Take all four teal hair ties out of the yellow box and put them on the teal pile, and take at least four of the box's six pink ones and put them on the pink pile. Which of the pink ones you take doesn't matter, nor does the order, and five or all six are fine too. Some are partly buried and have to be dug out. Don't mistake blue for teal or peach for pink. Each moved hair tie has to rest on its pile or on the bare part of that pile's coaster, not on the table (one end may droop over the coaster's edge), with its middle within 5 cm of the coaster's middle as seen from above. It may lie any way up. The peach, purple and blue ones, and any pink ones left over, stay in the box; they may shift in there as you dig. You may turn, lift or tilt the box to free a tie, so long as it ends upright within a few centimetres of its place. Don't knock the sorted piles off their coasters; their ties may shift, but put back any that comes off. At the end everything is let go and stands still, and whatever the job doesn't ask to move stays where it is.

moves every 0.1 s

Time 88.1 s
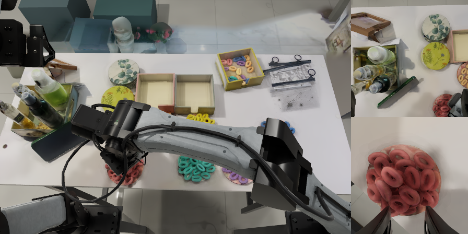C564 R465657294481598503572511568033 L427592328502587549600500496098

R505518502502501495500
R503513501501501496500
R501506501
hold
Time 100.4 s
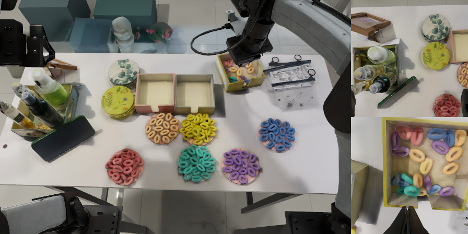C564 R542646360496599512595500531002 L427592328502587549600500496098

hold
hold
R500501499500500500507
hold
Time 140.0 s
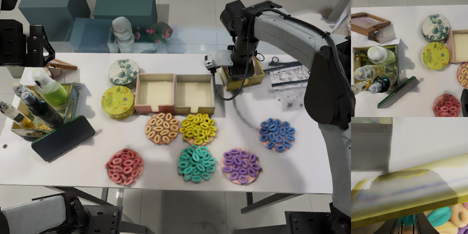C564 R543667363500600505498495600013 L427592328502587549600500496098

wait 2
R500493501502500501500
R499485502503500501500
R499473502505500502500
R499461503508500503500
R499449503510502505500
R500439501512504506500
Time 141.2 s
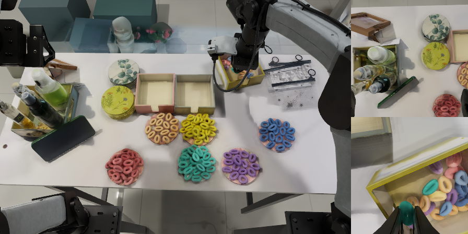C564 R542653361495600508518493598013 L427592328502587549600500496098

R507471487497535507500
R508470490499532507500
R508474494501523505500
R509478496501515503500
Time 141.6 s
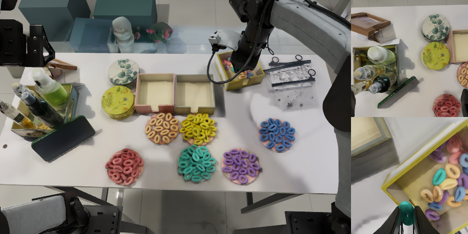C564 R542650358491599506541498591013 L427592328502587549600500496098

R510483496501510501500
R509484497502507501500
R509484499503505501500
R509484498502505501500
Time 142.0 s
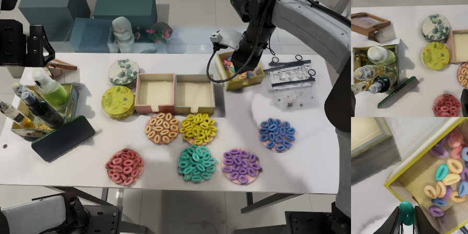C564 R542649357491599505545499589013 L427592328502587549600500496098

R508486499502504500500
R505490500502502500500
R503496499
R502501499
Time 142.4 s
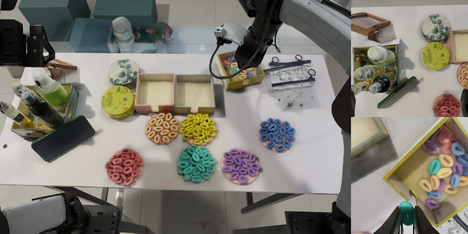C564 R544645358490599508548497588013 L427592328502587549600500496098

R502502499
R501502500
R501501500
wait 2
R495501490500505500500
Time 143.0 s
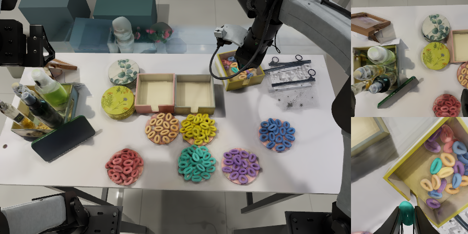C564 R544646357491599507548498588013 L427592328502587549600500496098

R488502479499509500500
R477502463498517501500
R465501452499522501500
R459502443498527501500
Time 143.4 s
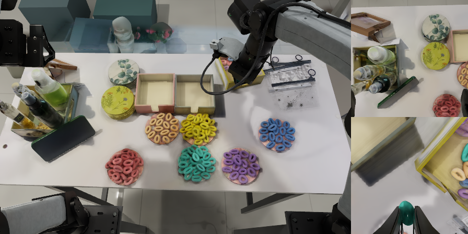C564 R538647344492600505561501580013 L427592328502587549600500496098

R459503441497531501500
R462505442497534501500
R463505443497535501500
R463505443497535501500
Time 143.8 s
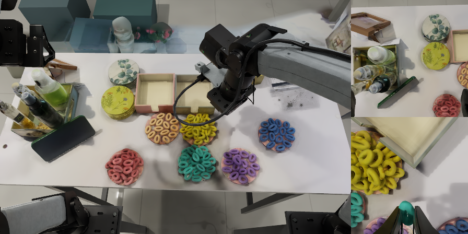C564 R528649325494600503578503563013 L427592328502587549600500496098

R463505443498536501500
R463506443498536501500
R464506443498537501500
R469507452498534501500
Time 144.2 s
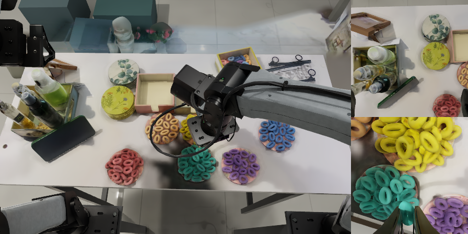C564 R515651302495600501594505533013 L427592328502587549600500496098

R474508460498531501500
R481516472500522500500
R485524478500514500500
R492527486500508499500
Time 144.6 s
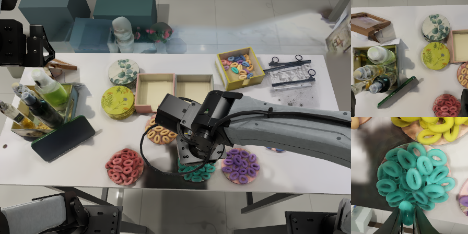C564 R508654293492600502599507513013 L427592328502587549600500496098

R497528492500504498500
R499522495500502497500
R500517496500500496500
R499514496500499496514
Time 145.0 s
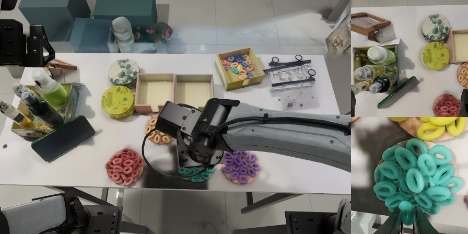C564 R508657292492600502599508510016 L427592328502587549600500496098

R499513497500499496509
R499513497500499497500
R498512497500499497500
R499509498
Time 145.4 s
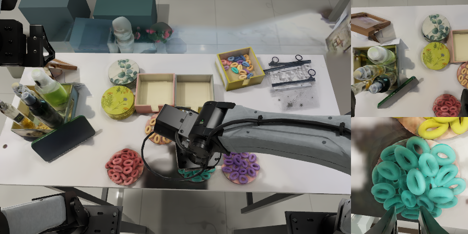C564 R508659292493600501599506510023 L427592328502587549600500496098

R500505499
R499502501
hold
hold
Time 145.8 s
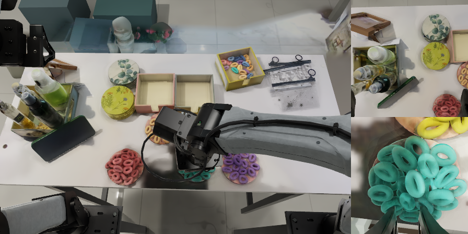C564 R508661291495600502599505510023 L427592328502587549600500496098

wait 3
R499487500502500504500
R498474501504500507500
R504464511505504509500
R509457522506508511500
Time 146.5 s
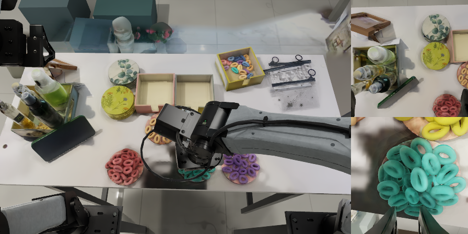C564 R507655292490599505599510510023 L427592328502587549600500496098

R520469540504516507513
R531483556502522503513
R534492565500526500507
R531492566500526500500
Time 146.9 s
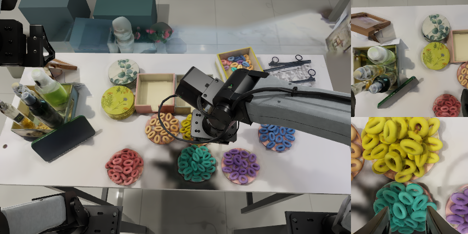C564 R516651310489599509598512487035 L427592328502587549600500496098

R528494567500526500500
R530495567500526500500
R530495567501526500500
R531494567501526499500
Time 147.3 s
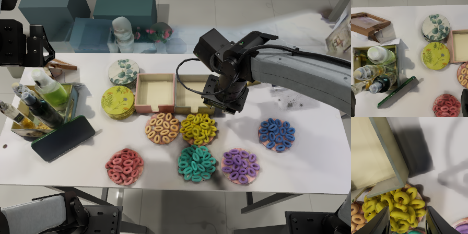C564 R525652331493599510591510460035 L427592328502587549600500496098

R531494567501526499500
R532495568501526499500
R531495565501526499500
R531496562501526499500
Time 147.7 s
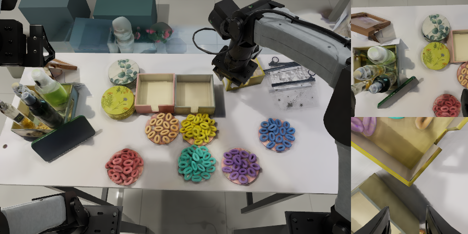C564 R535652352499600509577507436035 L427592328502587549600500496098

R525499550502520500500
R520503540502514500500
R516509529501508500500
R514514525501504501500
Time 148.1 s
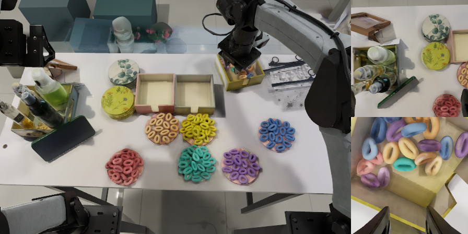C564 R540656364501600509567506426035 L427592328502587549600500496098

R512509517
R509501511
R504494509
R502492508503500501500
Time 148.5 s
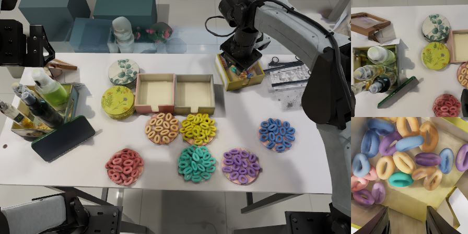C564 R542659365502600508566504425035 L427592328502587549600500496098

R503492508503500501500
R503493508
R503494506
R503496504
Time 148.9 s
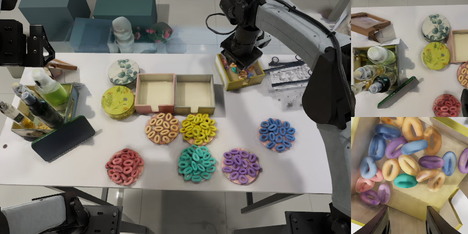C564 R542658367501600509566506425035 L427592328502587549600500496098

R502497502
R501497502
R500498501
hold
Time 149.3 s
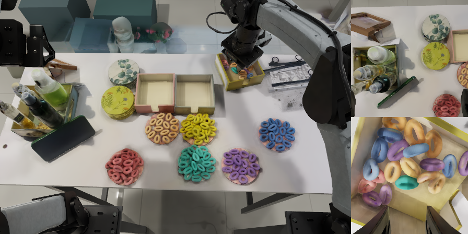C564 R542658367501599510566507425035 L427592328502587549600500496098

hold
hold
R501506502499501499500
R502512504499501498500
R502513504
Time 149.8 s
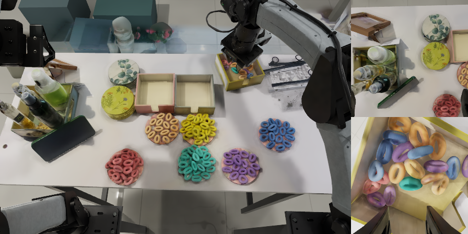C564 R542658368501599511566508425035 L427592328502587549600500496098

R503519501497501497500
R502519501497501497500
R502517500497501497500
R502516499497501498500
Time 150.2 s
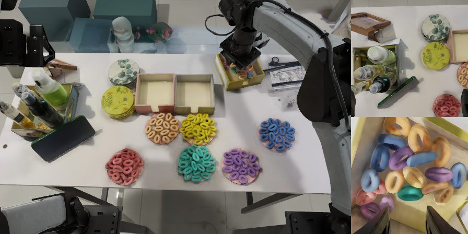C564 R542662369503600509566505425035 L427592328502587549600500496098

R502515498497501498500
R501515498497501498500
R501516499497501498500
R501516499497501498500
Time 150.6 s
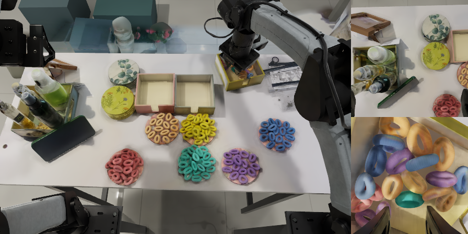C564 R542665369504600508566504425035 L427592328502587549600500496098

R501513498497501498500
R501510497
R501507498
R501507497498501499495
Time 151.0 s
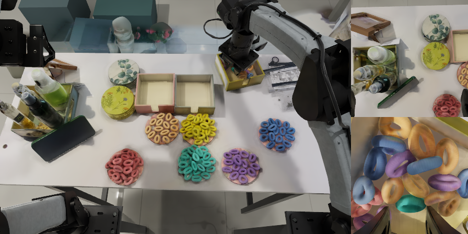C564 R542665370504600508566503425034 L427592328502587549600500496098

R501508497498501499495
R501508497498501499494
R501507497498501499494
R501507497498501499494
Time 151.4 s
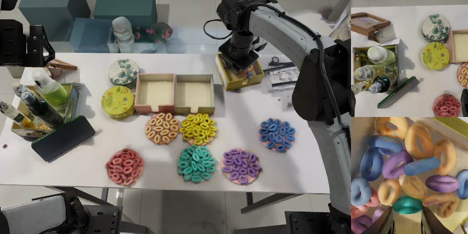C564 R543666369505600507566502425026 L427592328502587549600500496098

R500505498499501500494
R500504499499501500494
R500504498499501500495
R500504498499501500495
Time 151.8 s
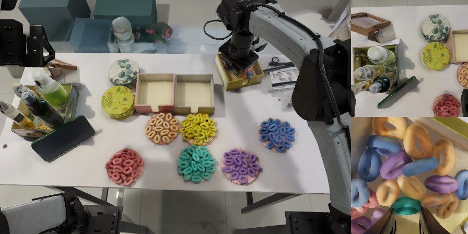C564 R543666369505600507566502425024 L427592328502587549600500496098

R500504498499500500507
R500504498
R500504498
R500504498
R501504498
R500504498
R500503498
R501503498
R500503498
R500494499501500500500
R499485501503500501500
R499473502505500502500
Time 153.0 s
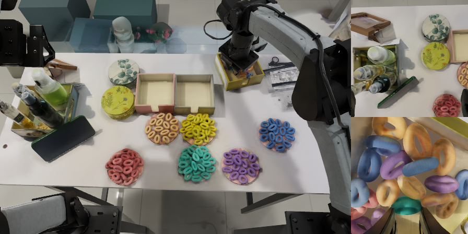C564 R543666369505600507565502424024 L427592328502587549600500496098

R499461502507500503500
R499448501510499504500
R498436501512498505500
R497434501511487504500
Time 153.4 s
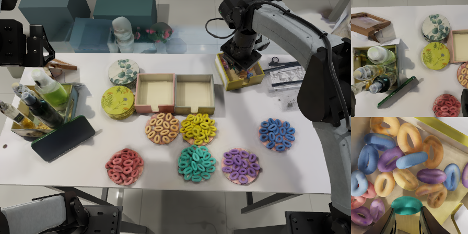C564 R543661368504599509566505425024 L427592328502587549600500496098

R496440500508476501500
R496452495503467499500
R495458495502461498500
R492459500504463500500
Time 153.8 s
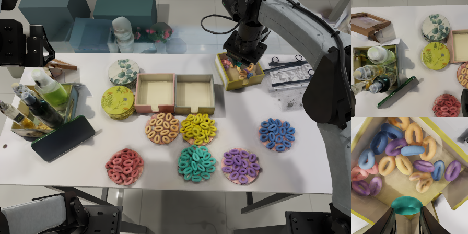C564 R544655365505600507583500445024 L427592328502587549600500496098

R491463500504467500500
R491466503505477502500
R492470505506485503500
R493474504506491503500
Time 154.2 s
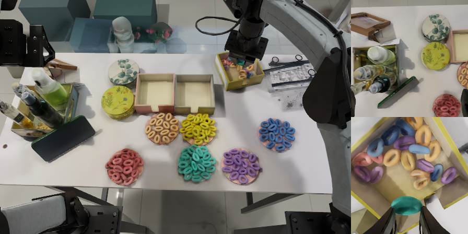C564 R545652365505600507592498462024 L427592328502587549600500496098

R493475503506494503500
R493475503505495503500
R494475502505496503500
R493475504506497504500
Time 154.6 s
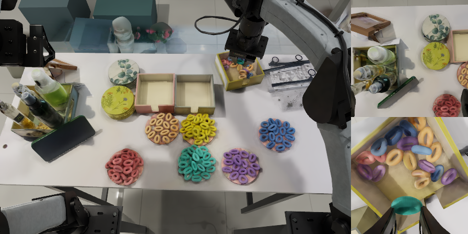C564 R544651365504600507593499464024 L427592328502587549600500496098

R494479503505498503500
R496481501504499502500
R497486502503499502500
R498494500
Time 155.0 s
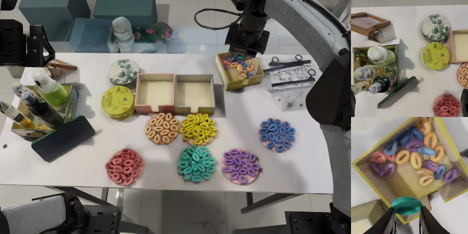C564 R543646366501599512594503466024 L427592328502587549600500496098

hold
R500502499
R501503499
R501502499
R500502500
R501502499
R501502500
R500502500
R500502500
R500502500
R500502500
R500502500
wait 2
R495503489
R490504477
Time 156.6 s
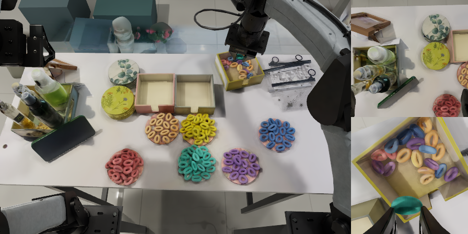C564 R543646365501599512594503467024 L427592328502587549600500496098

R482504456498500500500
R476500444498501501500
R474499437498503502500
R474502436498504503500
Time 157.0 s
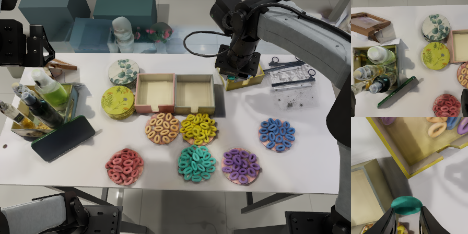C564 R534647346500600509596503471024 L427592328502587549600500496098

R475505435497505503500
R475507434496505502500
R475507434496506502500
R475507435496506502500
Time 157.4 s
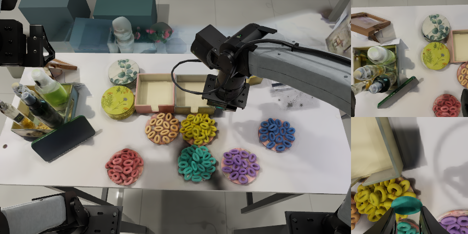C564 R524649324498600506596504472024 L427592328502587549600500496098

R476507436497506502500
R476508436497507502500
R479509442497507502500
R483510449496507502500
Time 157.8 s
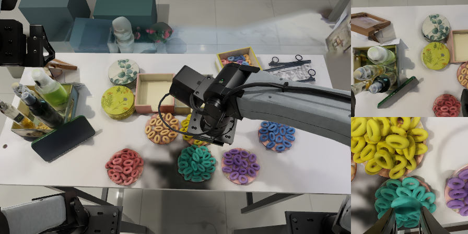C564 R515650303495600504596506472024 L427592328502587549600500496098

R490518463497507501500
R495526473498507500500
R501528483499506498500
R505527489498505497500
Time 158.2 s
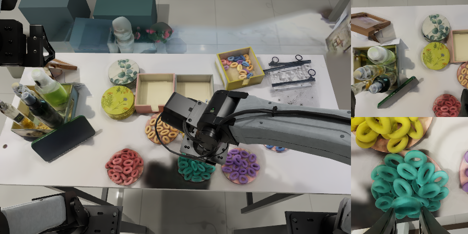C564 R511656295493600503595508470024 L427592328502587549600500496098

R506520494499504497500
R508516496498503497500
R508514496498503496514
R507513497498502496509
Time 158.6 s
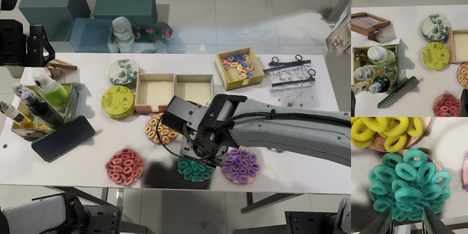C564 R511657295492600504595509468032 L427592328502587549600500496098

R507513497498502497500
R507512497499502497500
R506511497499502497500
R504508498499502497500
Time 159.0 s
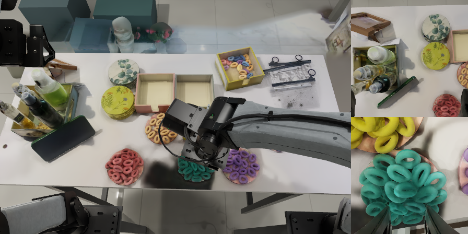C564 R512659294494600502594506467033 L427592328502587549600500496098

R502504500
R501502500
hold
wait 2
R501489501
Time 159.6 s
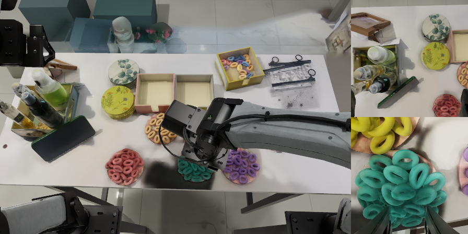C564 R513660294495600502594505466033 L427592328502587549600500496098

R501478501
R504463503501499501527
R503448508503499505527
R516442511505500507513
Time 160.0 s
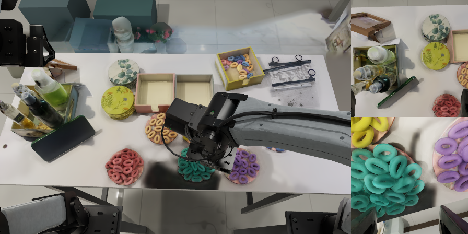C564 R518654291502600498594498466059 L427592328502587549600500496098

R528442512505499508500
R539447514505499507500
R544454511504498505500
R540465507502497503500
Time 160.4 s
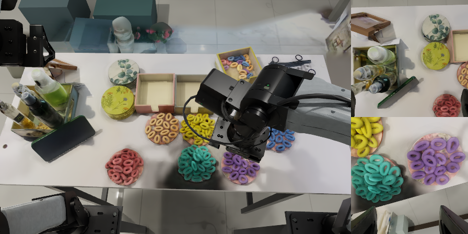C564 R530638295497600502593504463059 L427592328502587549600500496098

R533473505502496502500
R519484503501496502500
R510490502501496502500
R505494501501497502500
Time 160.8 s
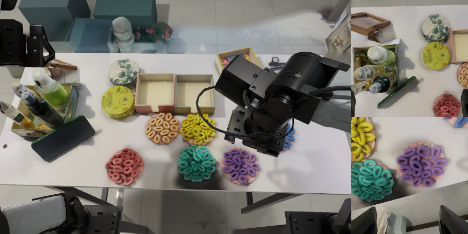C564 R535634296496600502594505465059 L427592328502587549600500496098

R505495500500498502500
R505494500
R504494500
R502494500
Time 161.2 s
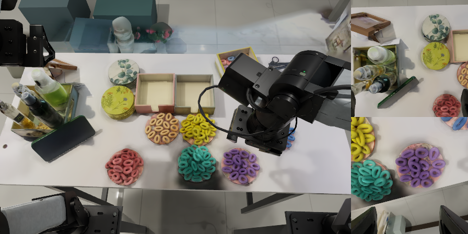C564 R536633296495600503594505466059 L427592328502587549600500496098

R500497499
hold
hold
hold
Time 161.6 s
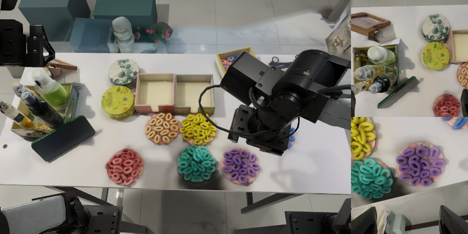C564 R536633296494600502594506467059 L427592328502587549600500496098

hold
hold
hold
hold
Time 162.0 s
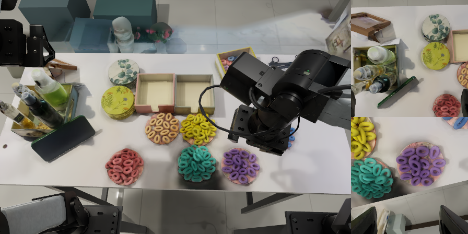C564 R536632296494600502594506467059 L427592328502587549600500496098

hold
hold
hold
hold
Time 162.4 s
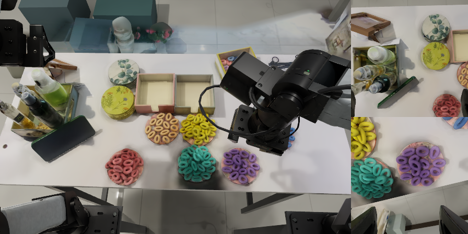C564 R536632296494600502594506467059 L427592328502587549600500496098

hold
hold
hold
hold
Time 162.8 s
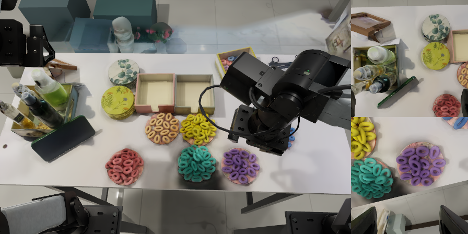C564 R536632296494600502594506467059 L427592328502587549600500496098

done
